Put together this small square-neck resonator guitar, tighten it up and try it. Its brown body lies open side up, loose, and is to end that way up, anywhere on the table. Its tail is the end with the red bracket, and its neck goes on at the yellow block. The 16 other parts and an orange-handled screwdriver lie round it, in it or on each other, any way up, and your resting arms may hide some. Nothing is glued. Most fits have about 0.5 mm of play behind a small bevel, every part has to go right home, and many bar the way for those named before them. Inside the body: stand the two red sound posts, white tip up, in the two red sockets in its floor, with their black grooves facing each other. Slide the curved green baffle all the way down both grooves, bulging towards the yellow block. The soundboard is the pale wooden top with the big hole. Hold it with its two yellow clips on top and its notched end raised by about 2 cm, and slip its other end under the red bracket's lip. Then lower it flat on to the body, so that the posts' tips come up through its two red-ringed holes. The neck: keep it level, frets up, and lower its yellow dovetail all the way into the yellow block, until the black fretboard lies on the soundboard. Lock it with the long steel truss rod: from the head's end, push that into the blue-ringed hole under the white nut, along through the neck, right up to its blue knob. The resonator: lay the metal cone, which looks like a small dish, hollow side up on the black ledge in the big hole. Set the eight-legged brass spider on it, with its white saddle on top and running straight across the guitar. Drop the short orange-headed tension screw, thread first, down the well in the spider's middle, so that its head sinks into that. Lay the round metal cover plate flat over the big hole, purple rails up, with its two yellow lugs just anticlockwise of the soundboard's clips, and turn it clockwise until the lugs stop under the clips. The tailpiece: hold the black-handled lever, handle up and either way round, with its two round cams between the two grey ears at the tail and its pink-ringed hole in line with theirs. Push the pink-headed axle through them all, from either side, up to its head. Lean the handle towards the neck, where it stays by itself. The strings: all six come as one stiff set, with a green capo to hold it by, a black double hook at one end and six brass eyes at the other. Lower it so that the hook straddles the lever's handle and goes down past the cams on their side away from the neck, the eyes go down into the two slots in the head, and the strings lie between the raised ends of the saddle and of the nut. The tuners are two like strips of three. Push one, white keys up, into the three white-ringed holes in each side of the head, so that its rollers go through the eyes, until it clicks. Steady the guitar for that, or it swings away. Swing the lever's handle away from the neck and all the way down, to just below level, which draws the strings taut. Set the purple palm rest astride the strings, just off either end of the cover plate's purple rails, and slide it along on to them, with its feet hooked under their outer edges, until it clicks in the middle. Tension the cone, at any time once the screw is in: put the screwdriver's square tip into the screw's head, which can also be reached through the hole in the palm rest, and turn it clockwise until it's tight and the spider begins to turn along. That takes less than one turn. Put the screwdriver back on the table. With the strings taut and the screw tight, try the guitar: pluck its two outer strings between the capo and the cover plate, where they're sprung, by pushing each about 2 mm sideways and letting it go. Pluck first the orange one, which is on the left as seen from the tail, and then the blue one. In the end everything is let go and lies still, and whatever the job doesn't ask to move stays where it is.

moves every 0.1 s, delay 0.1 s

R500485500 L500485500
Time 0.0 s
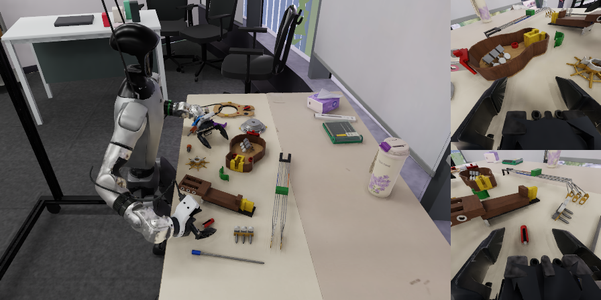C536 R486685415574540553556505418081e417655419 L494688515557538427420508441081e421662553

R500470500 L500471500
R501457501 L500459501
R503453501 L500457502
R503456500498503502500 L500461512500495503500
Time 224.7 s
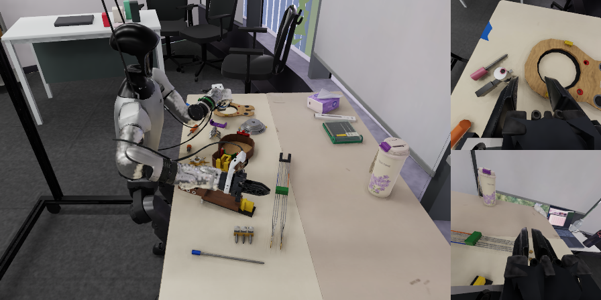C536 R529652410598516484488476404008e443625409 L490685582480571568596500528044e468656518

hold
L500504506
L499509511
L498512513
L497512511
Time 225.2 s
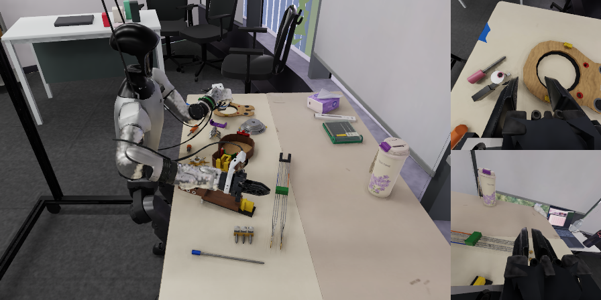C536 R529652410598516484488476404008e443625409 L489687585480571568596500528044e468656519

L498509508
L498508506
L497508506
L497508507
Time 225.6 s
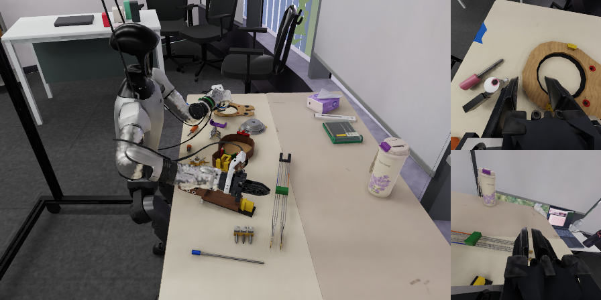C536 R529652410598516484488476404008e443625409 L489689587480571568596500528044e468657522

L497508507
L497509506
L497507504
L497505503
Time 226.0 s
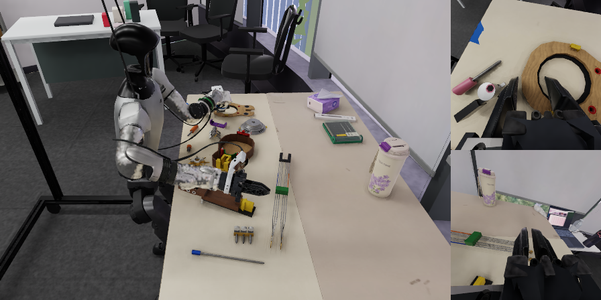C536 R529652410598516484488476404008e443625409 L489691589481571568596500528044e468657523

L498503502
L498502502
L498502502
L497502501
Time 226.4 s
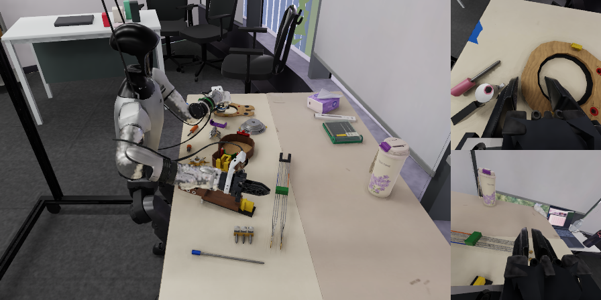C536 R529652410598516484488476404008e443625409 L489691589481571568596500528044e467657524

L498502501
hold
hold
hold
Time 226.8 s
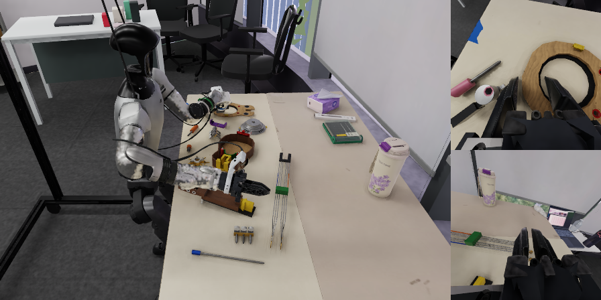C536 R529652410598516484488476404008e443625409 L488692590480571568596500528044e467657524

L499500500501500501472
L500500500501500501472
L500500500500500501483
L500501499499500501489
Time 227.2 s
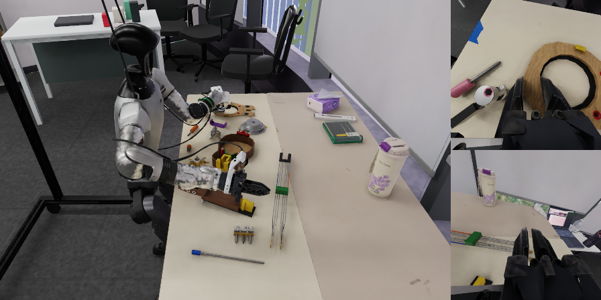C536 R529652410598516484488476404008e443625409 L488692590480570568596499529027e467657524

L500501499499500501489
L500501499500500501489
hold
hold
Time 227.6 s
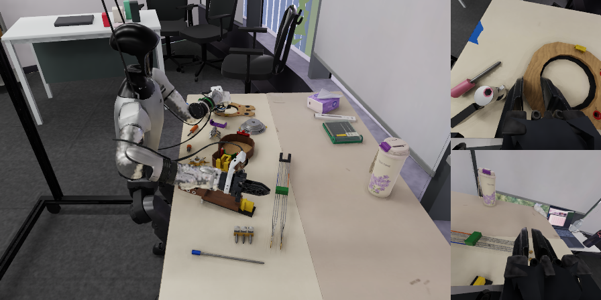C536 R529652410598516484488476404008e443625409 L488692590480570568596499529027e467657524

hold
hold
R508492510499495501540 L503493501499501498490
R517483520498489502540 L505486503498502496490
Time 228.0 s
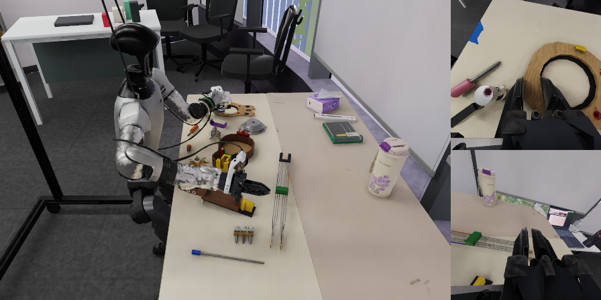C536 R529651411598516486490476404021e444625409 L488692590480571568596500529027e468657524

R522479525497487503535 L507480505498502494490
R519479526496486505516 L511477511500502489490
R517479528496486505506 L516478513499504487490
R514479527497486505500 L518480513499505486490
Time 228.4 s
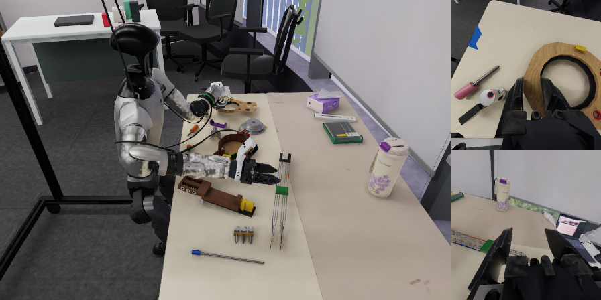C536 R537643421598518502507473404055e447624410 L491686592487574566597494525027e469655526

R510479528498486506500 L521479511499507486490
R506478529498486506500 L522478510500509486490
R504478529498487506500 L522476509501510487490
R499479530498486506500 L521475506502512488490
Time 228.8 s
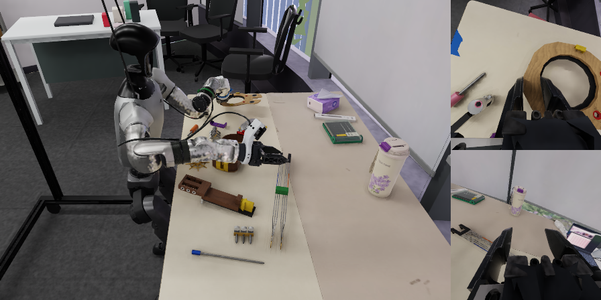C536 R540634431595524519526473407055e451622412 L497681595503576565597482516027e471653529

R495479531498486506500 L522474503502513489490
R493480530498487506500 L522473502503513490490
R489481532498486506500 L521473499503514491490
R484483534497485507500 L521474495503515492490
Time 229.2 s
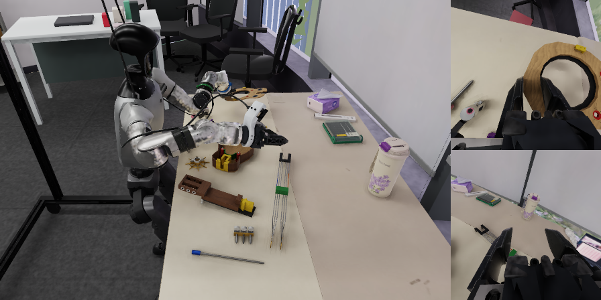C536 R538626442589530534542473413055e454619413 L503675595519575564597475500027e472651531

R482484532497486506500 L519475494504514493490
R478487531496486506500 L519476492504515493490
R474491532495486506500 L519477490504515494490
R474492530495487505500 L517478489504514495490
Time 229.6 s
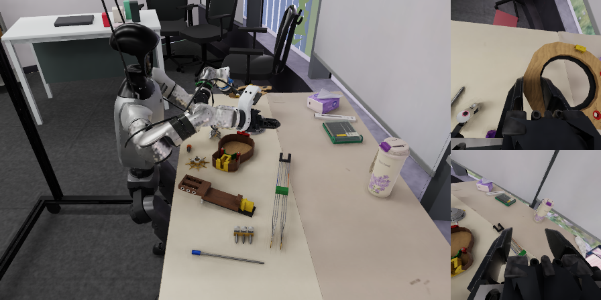C536 R531621452580538547558473423055e455615414 L509670592533572560594471483027e472650532

R472497527493487505500 L517480486504515495490
R469501526491487505500 L517480483504516495490
R471503522492488504500 L515482484504515496490
R469509520490489504500 L512486486503512497490
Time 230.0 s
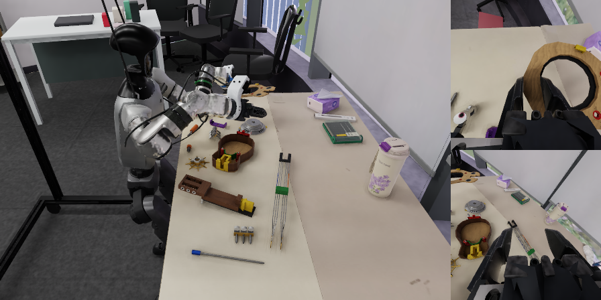C536 R521620461570546554570470436055e455613414 L513666586544570555589471466027e472650532

R467514518489489504500 L510488487503510497490
R470513516490490503500 L508490490502508497490
R471518513489490503500e497502498 L508490490502508497490
R471522511488490503500e497502498 L508491490502508497490
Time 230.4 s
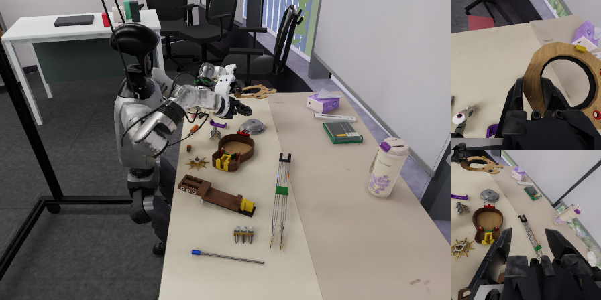C536 R511625467561555556579466448055e453612414 L515664582550570551585472456027e472650532

R473522509488491502500 L508491491502507497490
R473523507488492501500 L508491489502508496490
R472528506488492502500 L508492487501508497490
R471531505488492503500 L508492486501509497490
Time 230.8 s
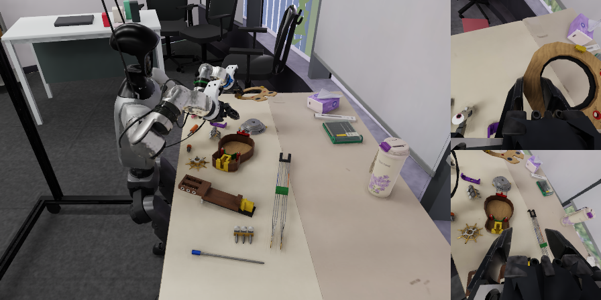C536 R501633470554565554584461463055e451612413 L516664578553569549582474449027e471652534

R482520503492494502500 L509492484501510497490
R492510501496497501500 L509493482501511497490
R499503499 L511494471500515497490
R502502499 L511495463500518498490
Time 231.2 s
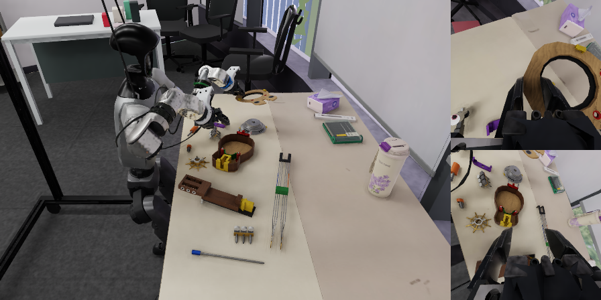C536 R496638471550569553587460470055e450612412 L518663572558569543575475438027e468654535

R502501499 L509495470500515497490
R502501499 L508497467499515497490
R502501498 L508499465499514496490
L507498473499511496490
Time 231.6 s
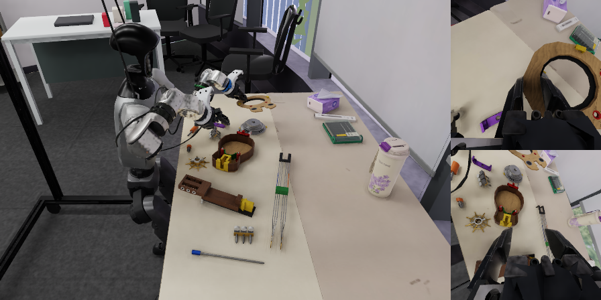C536 R496638471550569552587460470055e450612412 L521665560565569531562476425027e467656535

L504495488499505496490
L502494499499501497490
L501495501499499497490
L501495501499499497490
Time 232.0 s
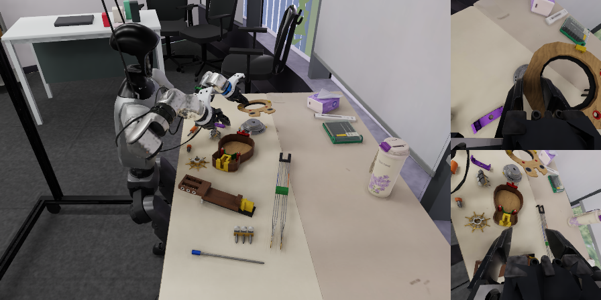C536 R496638470550569552587460470055e450612412 L522664557567568528558475422027e466657533

L501495501499499497490
L500497501
L500498501
hold
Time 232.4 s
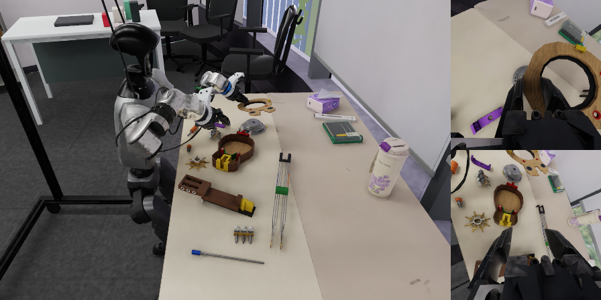C536 R496638470550569552587460470055e450612412 L522663557569567528558474423027e466658533

hold
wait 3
L501494487500505496490
L501487474500509491490
L501487461500514490490
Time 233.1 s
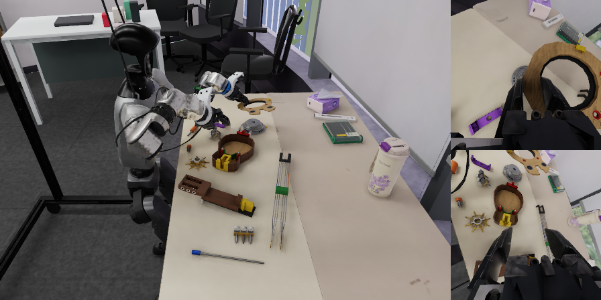C536 R496638470550569552587460470055e450612412 L522662554573564525553470421027e464659534

L500489456499515492490e479513517
L500492463498513495490e482509521
L501494458496514496490
L500498454494515497490
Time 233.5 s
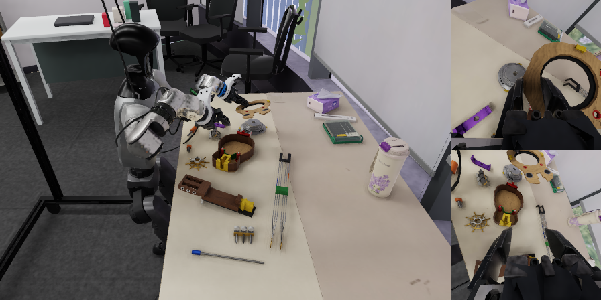C536 R496638470550569552587460470055e450612412 L522659541580558512538466414027e459662536

L497500462496512498490
L496501463496512498490e492504503
L495501461496512498490e492504506
L496501462496512498490
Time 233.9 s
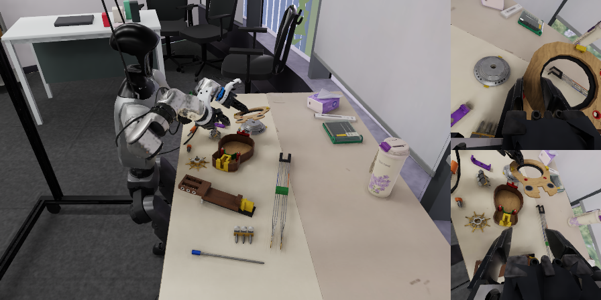C536 R496638470550569552587460470055e450612412 L521660528583556498524462411027e458664535

L497497460496512497490
L498496466497511496490
L498496471498509496490e499501498
L500497481499506497490e499500503
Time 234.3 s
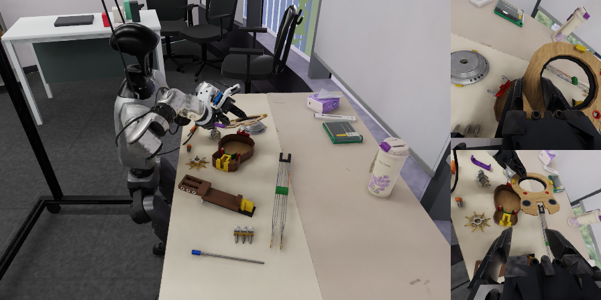C536 R496638470550569552587460470055e450612412 L520658514583552482508457410027e456665534

L501497485499504497490
L502496487498504497490
L502495489499503496490
L502495492500502496490
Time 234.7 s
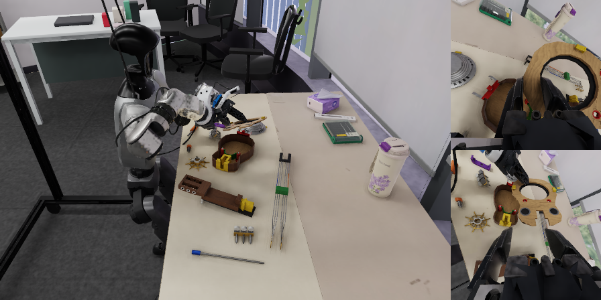C536 R496638470550569552587460470055e450612412 L520657509584549476500456410027e456665534

L502495493500502496490
L502495494500502497490
L502495493500502497490
L502495493500502497490
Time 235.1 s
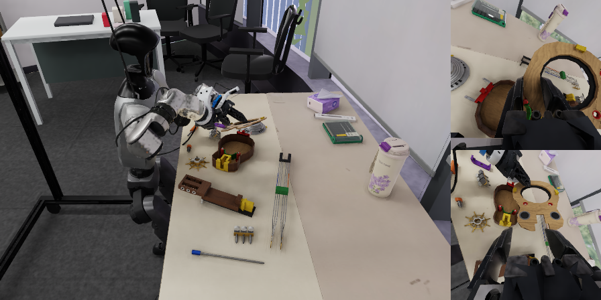C536 R496638470550569552587460470055e450612412 L520656506584546473496455411027e457665534

L502496495
L502497499
L502498500
L502499501
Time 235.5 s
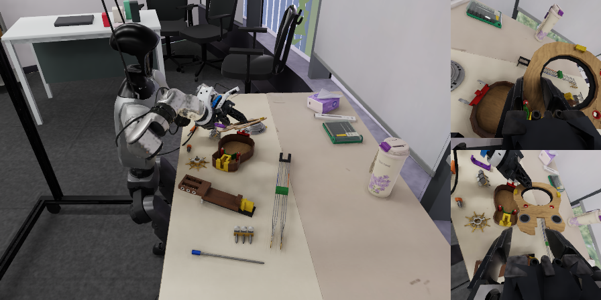C536 R496638470550569552587460470055e450612412 L520655505584545471493456411027e457665533

L502499502
L502499502
L502499502
L501499502
